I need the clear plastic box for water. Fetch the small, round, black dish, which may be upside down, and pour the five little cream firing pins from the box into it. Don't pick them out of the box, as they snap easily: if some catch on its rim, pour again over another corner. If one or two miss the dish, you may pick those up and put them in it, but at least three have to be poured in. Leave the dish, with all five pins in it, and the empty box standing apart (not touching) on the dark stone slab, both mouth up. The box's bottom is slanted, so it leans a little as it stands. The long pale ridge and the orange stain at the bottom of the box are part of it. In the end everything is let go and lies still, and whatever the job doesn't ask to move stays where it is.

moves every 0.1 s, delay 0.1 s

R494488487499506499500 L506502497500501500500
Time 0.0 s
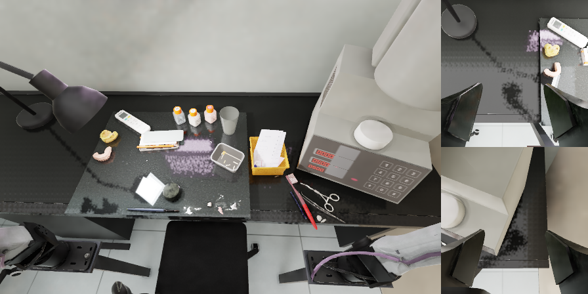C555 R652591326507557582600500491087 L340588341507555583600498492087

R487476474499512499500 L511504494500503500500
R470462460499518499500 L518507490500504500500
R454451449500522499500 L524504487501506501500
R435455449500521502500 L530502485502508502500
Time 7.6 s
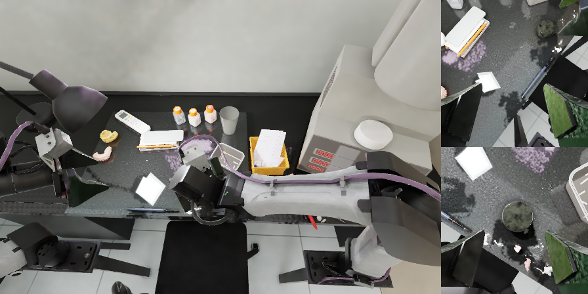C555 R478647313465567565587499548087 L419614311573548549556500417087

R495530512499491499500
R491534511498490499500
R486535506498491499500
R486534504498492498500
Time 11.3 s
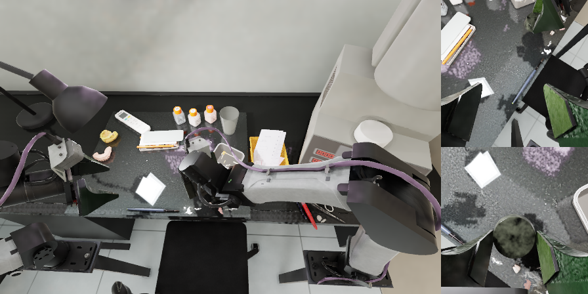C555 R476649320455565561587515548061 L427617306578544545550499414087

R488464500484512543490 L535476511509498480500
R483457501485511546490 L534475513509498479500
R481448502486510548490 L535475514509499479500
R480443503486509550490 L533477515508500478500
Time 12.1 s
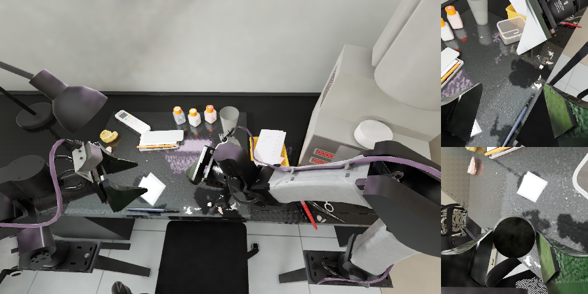C555 R473641322434548557564576510061 L444617311587519546548495412087

R487433500486501551490 L526470510508507477500
R489434499486498550490 L523468509508507477500
R490437498486496548490 L520468508508508478500
R493445497486494544490 L517470506508508480500
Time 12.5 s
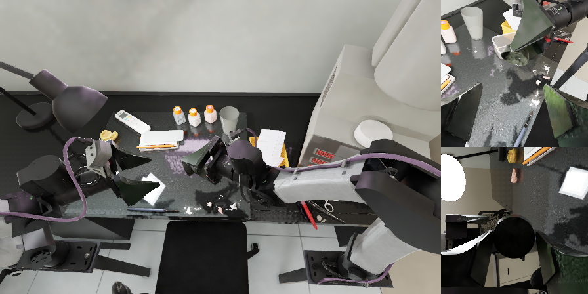C555 R470629325421527555529596494061 L451618315590507543544490411087

R496449495487493541490 L515469505508508481500
R498452493489492536490 L513471503508508483500
R500454492492492532490 L510475503507507485500
R502461492496493524490 L506478500506506488500
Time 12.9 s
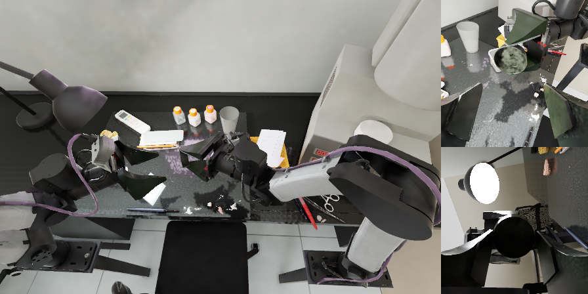C555 R467620326415510552499598479061 L455616318592496540539488409087

R503468492499494518490 L504481498505505490500
R504474492501495513490 L503483496504504493500
R504478493502496510490 L502488497503503495500
R504481493502497508490 L501491498502503496500
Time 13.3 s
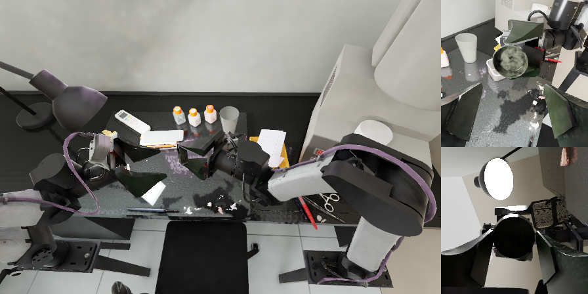C555 R467616326413502549488596475061 L456613318592489538536489408087

R504483494503497508490 L501491498502503496500
R504485494503498507490 L501494498501502497500
R503487496503498505490 L501497499
R502491497502499503490
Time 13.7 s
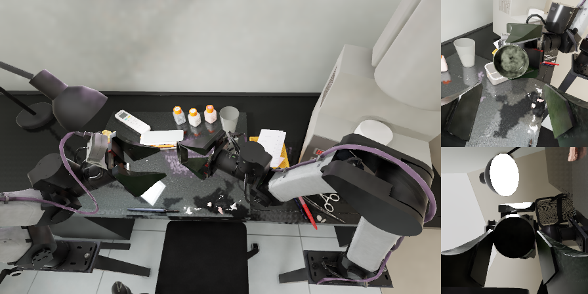C555 R468613325412498548484595475061 L456611318592486536534489407087

R501494499
R501496499
R501498500
hold
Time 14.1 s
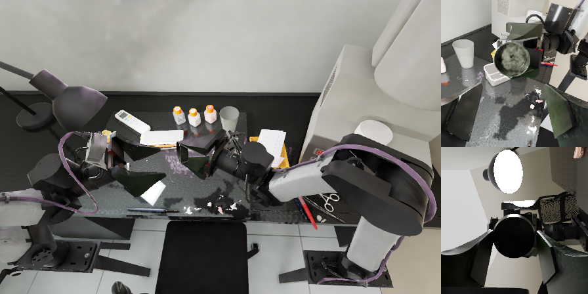C555 R468612324412495547482595476061 L456611318593485535533489406087

R500498500
R500498500
R500498500
R500498500
R500498500
R500498500
R500498500
R500498500
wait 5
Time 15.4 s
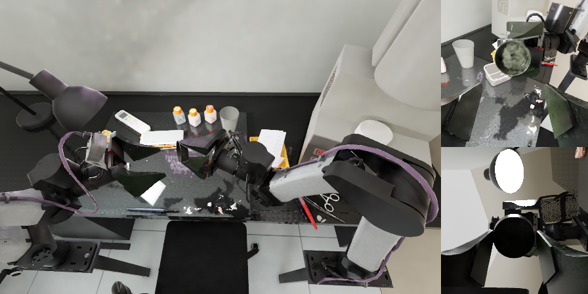C555 R468611324412495547482595476061 L456611318593485535533489406087

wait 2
L510500505
L521499509
L528494512
L529481513504499496500
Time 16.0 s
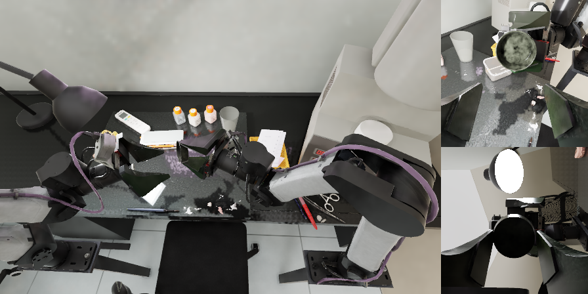C555 R468611324412495547482595476061 L459615319593491535534486407087

L525476511505499495500
L522477510505498495500
L518478508505498495500
L516480507505499495500
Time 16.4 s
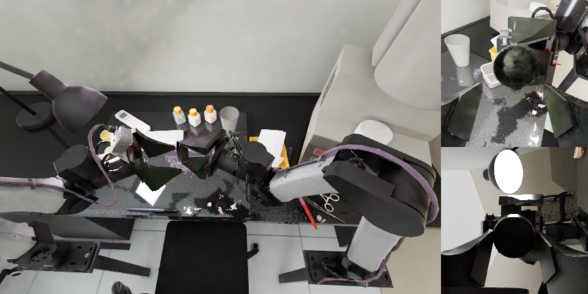C555 R468611324412495547482595476061 L466614322593491535533486407087

L511482505505499496500
L508482504505499496500
L506481502505499495500
L505482502505499496500
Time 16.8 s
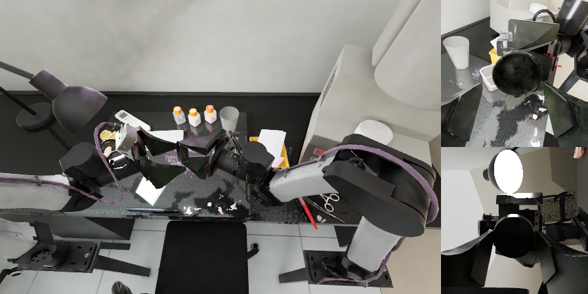C555 R468611324412496547482595476061 L468614323593491535533486407087

L505482502505499496500
L505482502505499496500
L504484501505499496500
L502489500503499497500
L501494500
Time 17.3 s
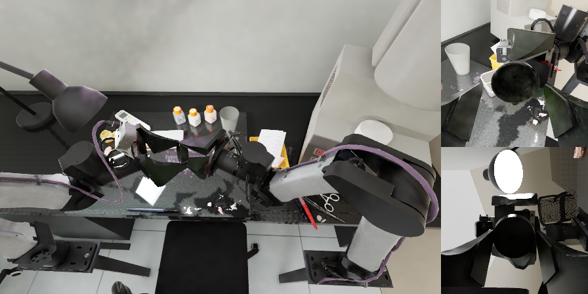C555 R468611324412496547482595476061 L469611324593487535534488407087

L500496501
L500497501
hold
hold
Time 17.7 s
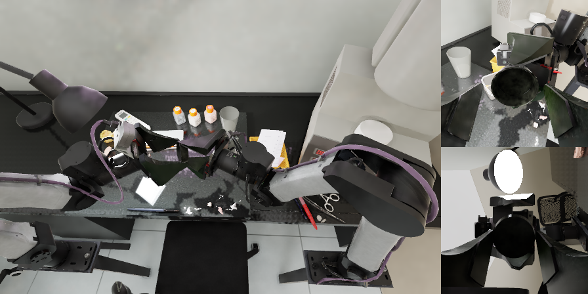C555 R468611324412496547482595476061 L469610324592486536534488407087

hold
hold
L500500500500500500460
L500500500500500500460
L500500500500500500474
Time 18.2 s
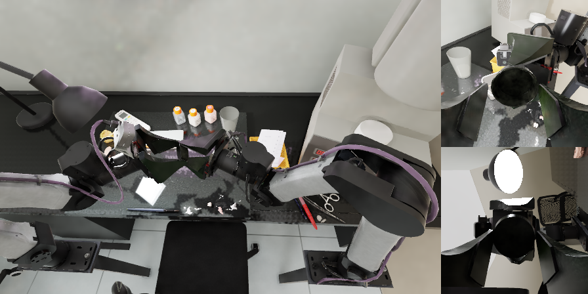C555 R468612324412496547482595476061 L469610324592486535534488407066

L499500501500500500485
L499501501500500500485
L499501500500500500485
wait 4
R500500499500499500528
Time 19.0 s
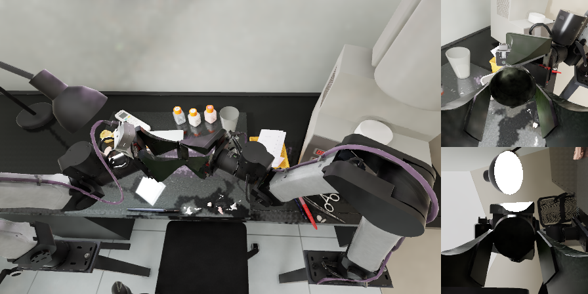C555 R468612324412496548482595476061 L469610324593486535534488407061

R500499499500499500528
R500500499500499500521
hold
hold
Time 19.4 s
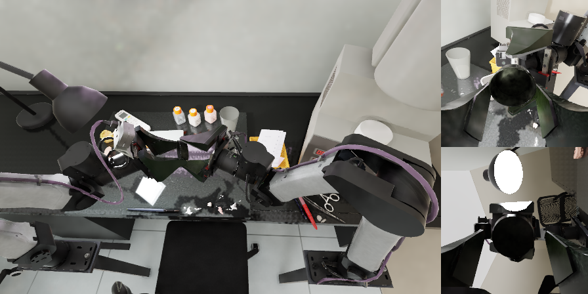C555 R468612324412496547482595476087 L469609324593485535534489407061

hold
hold
R512501494
R524502488501501500500
R539506484508502493500 L495509501496498505490
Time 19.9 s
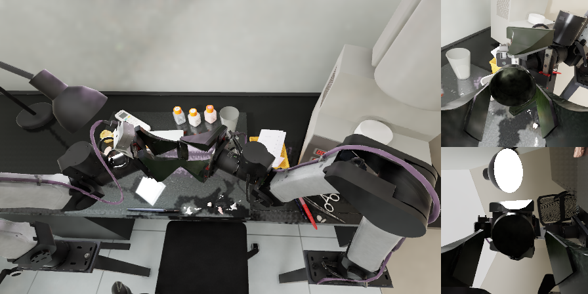C555 R469612323412496546483595476087 L469609324593485535534489406061

R547507485516503486500 L489517502492497509490
R541507492524504479500 L490528507485494516490
R532513497528504472500 L492536513481491521490
R522526501529503466500 L495543519477489526490
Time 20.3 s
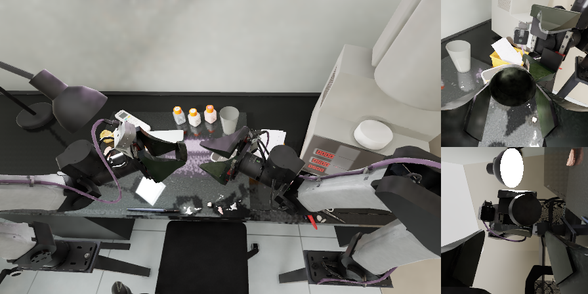C555 R483608319413495550491599493087 L468612324593494537536486408061

R520539503527502461500 L497542522476488528490
R520545505527501459500 L496543521476488530490
R521546505527500458500 L494548520475487532490
R521543506527499458500 L491555518474487534490
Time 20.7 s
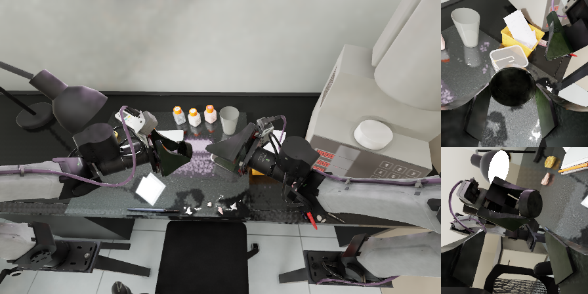C555 R489611320415505553521595524087 L470619330587521544548480414061

R521540507528497459500 L487558514474487535490
R522538510528496459500 L485553511476488534490
R523536511528494460500 L484548509477488533490
R524536511528492460500 L483543507479489532490
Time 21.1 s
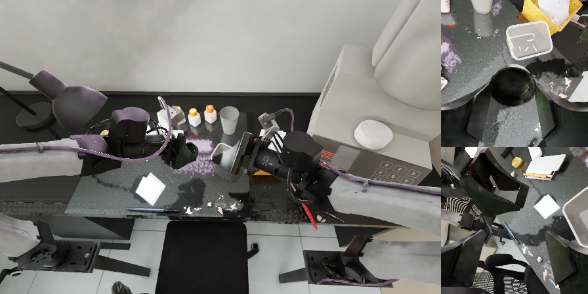C555 R496620323419520555551571549087 L471631337572553545562480424061

R525536512528491460500 L481541504481490531490
R526537512528489461500 L479539501482491530490
R526536512528488461500 L478537499483492529490
R526535512526487463500 L479536498485492527490
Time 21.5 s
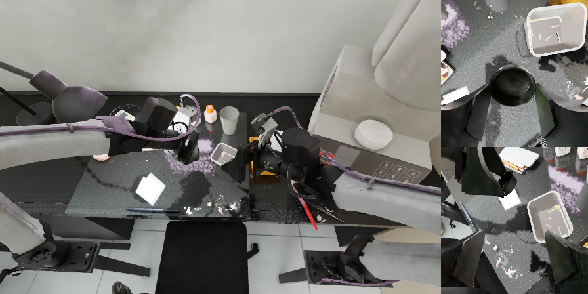C555 R503629326424532556565533569087 L471639342553574541571486431061

R524535512524486465500 L479535497486493525490
R522533511520488470500 L479537496488494522490
R519532509516489473500 L480538495489495519490
R513528504508492480500 L481535493492496515490
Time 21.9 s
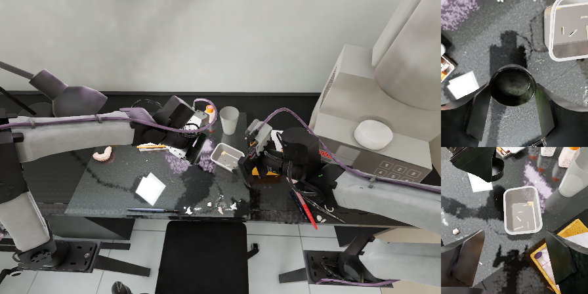C555 R510635330428539557560495580087 L470648344538586535576494435061

R509525501503495486500 L484531493494496512490
R506522500499498491500 L486524494495496509490
R505520499497499493500 L487522494496496507490
R505520499496500494500 L488519494496497506490
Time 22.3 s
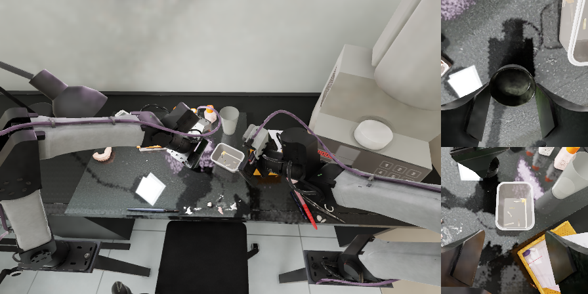C555 R512637331429541557555482582087 L468655344532589533577497436061

R505519499496500495500 L489516494496497506490
R504516498496500496500 L488516494496497506490
R503510498497500497500 L488515494496497506490
R501505498 L488515494496497506490
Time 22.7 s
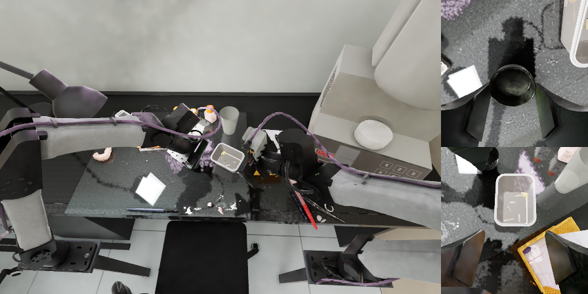C555 R513641331430546555554482582087 L468655344531589533577497436061

R501503499 L488515493496497506490
L489514493496498506490
L490510494497498505490
L492506495497499504490
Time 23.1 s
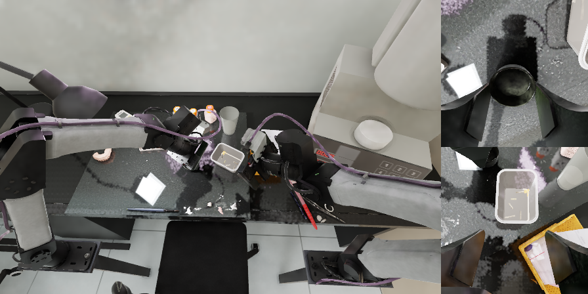C555 R514642331431547555553483583087 L468658344529590533578497437061

L492506495497500504490
R498505503 L496503497499500502527
R497511505 L500501499500501501527
R494515508 L500489499500501500521
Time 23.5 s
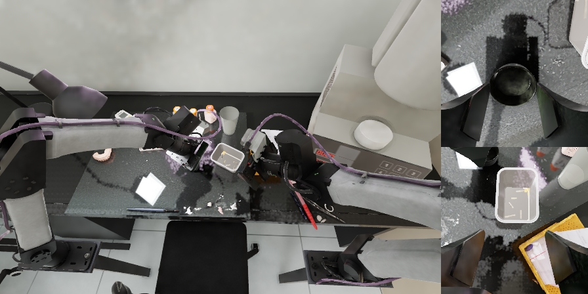C555 R514644331432549554553483583087 L467658343528591532579498438076

R491512512504500501500 L502473501
R488508514505500502500 L499456492503502495500
R485504516506500503500 L497441483504503491500
R482499517506500504500 L492432470507504485500
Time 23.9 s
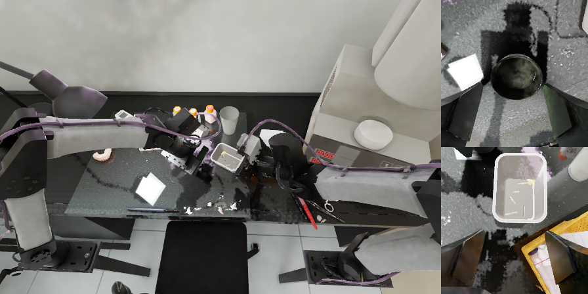C555 R513652332433553552553484584087 L463658341524593529579499438086

R481496518506501504500 L489429458509506481500
R481495517505501503500 L486437451510508479500
R481495515505501503500 L489443452511509477500
R481495515505501503500 L489446456513509476500
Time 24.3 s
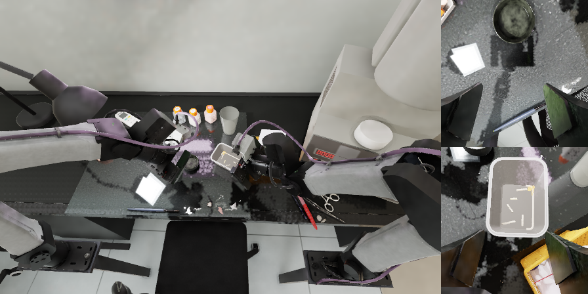C555 R509655336432552552552484584087 L453643326532589533576497435086

R482494515505501503500 L488446458514509475500
R483493514505502504500 L483445464516510475500
R484492514506502504500 L478445468518511475500
R484492512505502504500 L469447481520511477500
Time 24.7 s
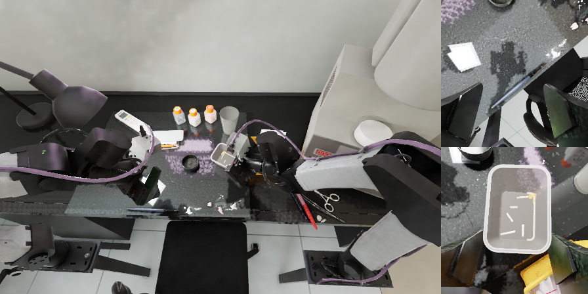C555 R506657339432552552551484584087 L443632311549579538570492429086

R485493512505502503500 L461451490521512479500
R486491511505502504500 L458459501520512484500
R487492510504502504500 L458468506519512488500
R488492509504502503500 L469475505516514492500
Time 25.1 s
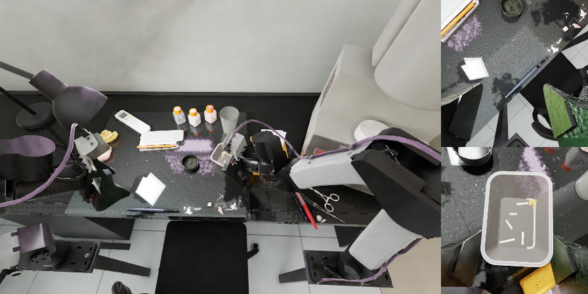C555 R504658340432551552551483584087 L427620309562559551567493426086

R488491509504502503500 L479480502514517494500
R490490508504502503500 L496483496511518495500
R492491507504503503500 L507483492510517495500
R493491506504503503500 L514483489509516495500
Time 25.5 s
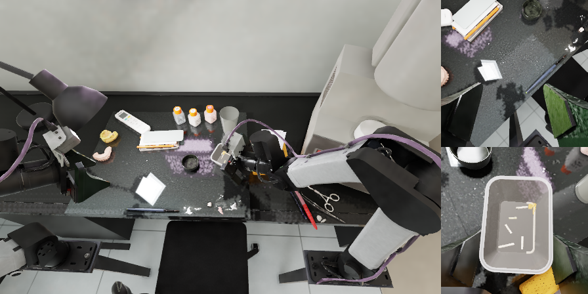C555 R502658341432551552551483584087 L416618313564555554566497425086

R493491506503503503500 L512483492509512494500
R492491505503502503500 L511482493509510494500
R493493505503502503500 L510482495508509494500
R496495504502502502500 L509484497507507495500
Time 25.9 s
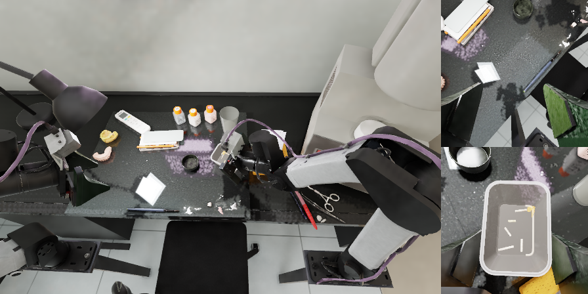C555 R501657342432549554552482583087 L417618311568554550561498420086

R498497502 L507487499506505496500
R500498501 L505490502505502497500
L503491503504501498500
L502494503
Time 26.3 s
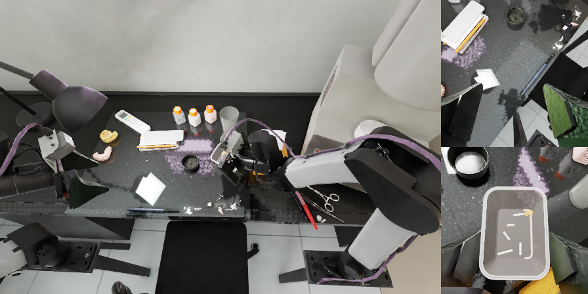C555 R501656343432548555554481582087 L419615310572549549556499417086

L500496502
L500497502
L499498502
L499498501
